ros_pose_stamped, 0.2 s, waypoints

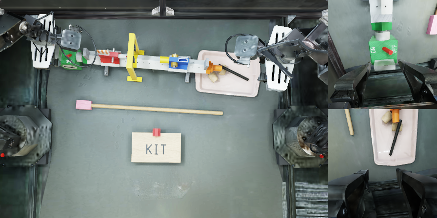R 176 -266 213, -1 8 -100, 99 -16 -2, 39. L 260 326 97, 0 -9 -100, -100 6 0, 57. Camera -1 4 897, 10 -1 -99, 0 -100 1
right_pose: {position: {x: 0.1759, y: -0.2658, z: 0.2134}, orientation: {x: -0.763, y: -0.645, z: -0.023, w: 0.033}}
right_gripper: {position: 0.0391}
left_pose: {position: {x: 0.2602, y: 0.3262, z: 0.0973}, orientation: {x: 0.686, y: -0.726, z: 0.032, w: 0.032}}
left_gripper: {position: 0.0574}

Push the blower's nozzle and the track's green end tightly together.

right_pose: {position: {x: 0.1757, y: -0.2656, z: 0.2136}, orientation: {x: -0.762, y: -0.646, z: -0.024, w: 0.033}}
right_gripper: {position: 0.0400}
left_pose: {position: {x: 0.2621, y: 0.3298, z: 0.0951}, orientation: {x: 0.686, y: -0.727, z: 0.032, w: 0.033}}
left_gripper: {position: 0.0588}
